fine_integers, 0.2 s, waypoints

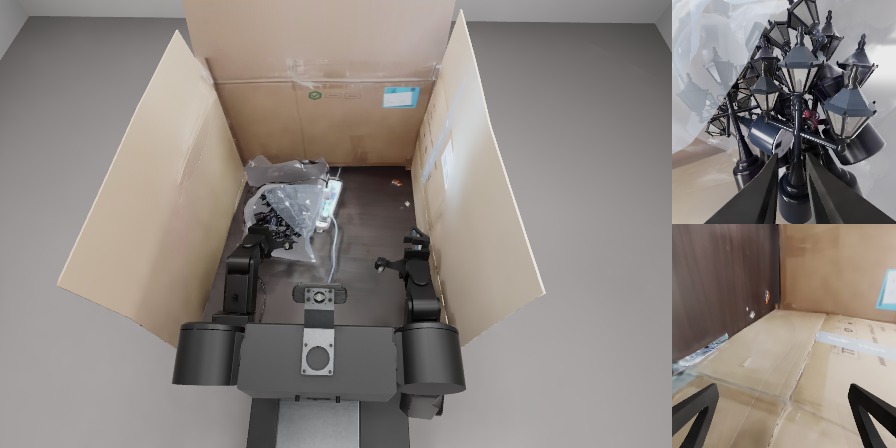R 371 -235 194, 93 -2 -37, 37 0 93, 99. L 469 199 62, 77 -15 -62, -63 -3 -78, 21. Camera -139 -39 1207, 49 2 -87, 2 -100 -1
37119,-23452,19441,14907,14697,9906,9903,46943,19924,6230,-16960,17683,-9731,2100

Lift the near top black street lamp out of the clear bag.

37119,-23452,19441,14907,14697,9907,9902,47402,19746,5143,-17173,17725,-9628,2174
